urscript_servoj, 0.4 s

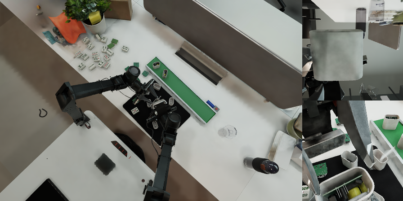R joints 27 96 66 -4 -36 -21, 372 -5 170, 33 82 -46, 92 -38 -2, 47. L joints -20 101 70 4 61 -155, 378 14 213, 9 -97 -23, 100 10 -1, 36. Camera 208 -118 1071, 18 16 -97, 68 -74 0
servoj([0.4647, 1.6833, 1.1547, -0.0667, -0.6243, -0.3634]) # right
rq_move(120) # right
servoj([-0.3418, 1.7613, 1.2289, 0.0697, 1.0682, -2.7000]) # left
rq_move(151) # left

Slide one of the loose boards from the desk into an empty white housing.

servoj([0.4764, 1.7061, 1.2908, -0.3082, -0.5574, -0.5188]) # right
rq_move(152) # right
servoj([-0.3777, 1.7301, 1.3980, -0.3608, 0.8893, -2.5222]) # left
rq_move(255) # left
